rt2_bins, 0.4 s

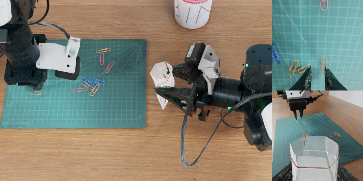R 369 -16 70, 32 93 -19, 94 -33 -2, 48. L 385 241 37, 1 0 -100, -100 -5 -1, 18. Camera -22 7 715, 50 5 -87, 4 -100 -3

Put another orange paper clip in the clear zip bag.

0 128 128 128 128 128 128 138 127 129 124 130 130 128 206
